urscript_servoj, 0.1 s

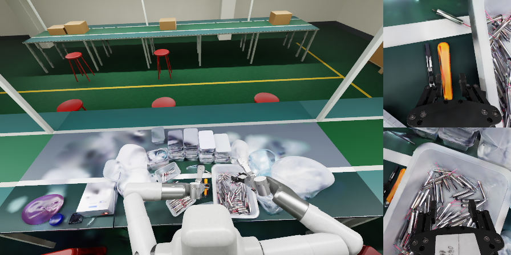R joints 112 85 -117 -130 112 38 -32, 420 -233 190, 62 23 -75, 35 -94 0, 50. L joints -82 25 105 -110 -133 -1 60, 423 -32 76, 52 -27 -81, -19 -96 20, 28. Camera -68 36 1161, 69 1 -72, -2 -100 -3
servoj([1.9582, 1.4749, -2.0385, -2.2678, 1.9574, 0.6712, -0.5616]) # right
rq_move(72) # right
servoj([-1.4353, 0.4345, 1.8252, -1.9202, -2.3253, -0.0225, 1.0415]) # left
rq_move(154) # left

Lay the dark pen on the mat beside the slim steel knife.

rq_move(74) # right
servoj([-1.4770, 0.4990, 1.8706, -1.8593, -2.2309, 0.1485, 0.8634]) # left
